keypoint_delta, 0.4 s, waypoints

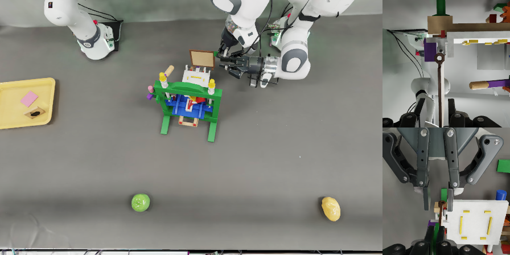R 85 822 600, -28 96 5, -17 0 -98, 4. L 104 875 597, -98 7 18, -18 2 -98, 26. Camera 1061, -4 95 32, 100 4 0

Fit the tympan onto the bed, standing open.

R500501499499499495501499504 L500505503500496491500498500
